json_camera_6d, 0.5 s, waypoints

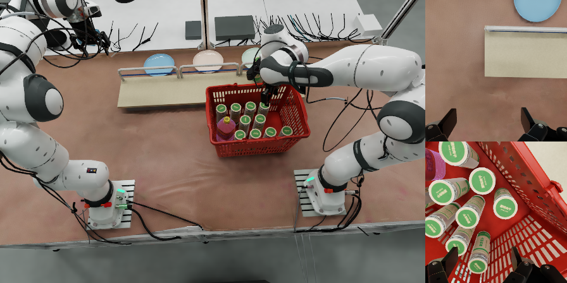R 274 -195 1090, 18 55 82, 60 -72 35, 77. L -518 -390 1055, 3 52 85, 100 -8 2, 89. Camera 1165, -2 -44 -90
{"right": {"position": [0.274, -0.195, 1.090], "rotation": [-0.779, -0.431, 0.455, 0.602, -0.718, 0.350], "gripper": 0.077}, "left": {"position": [-0.518, -0.390, 1.055], "rotation": [-0.074, -0.852, 0.519, 0.997, -0.077, 0.015], "gripper": 0.089}}

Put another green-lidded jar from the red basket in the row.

{"right": {"position": [0.283, -0.068, 1.107], "rotation": [-0.782, -0.482, 0.396, 0.612, -0.715, 0.339], "gripper": 0.076}, "left": {"position": [-0.518, -0.390, 1.055], "rotation": [-0.074, -0.852, 0.519, 0.997, -0.077, 0.015], "gripper": 0.089}}
